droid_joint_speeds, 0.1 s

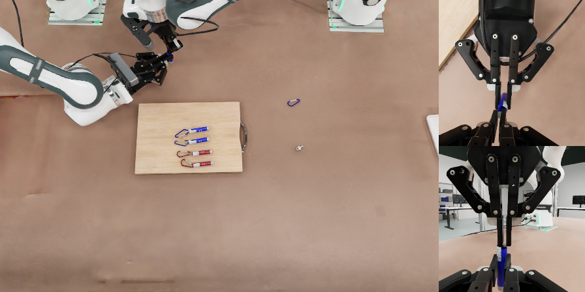R joints -38 65 53 -129 32 122 -144, 256 -146 88, -63 77 0, 77 63 -1, 13. L joints -42 45 -37 -83 27 115 -34, 249 -132 123, -3 4 -100, -78 -63 0, 7. Camera 872 23 1030, -32 0 -95, -1 100 0

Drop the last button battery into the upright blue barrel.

[0.00, 0.00, 0.00, 0.00, 0.00, 0.00, 0.00, 1.00, 0.00, 0.01, 0.00, 0.01, 0.00, 0.00, 0.00, 1.00]
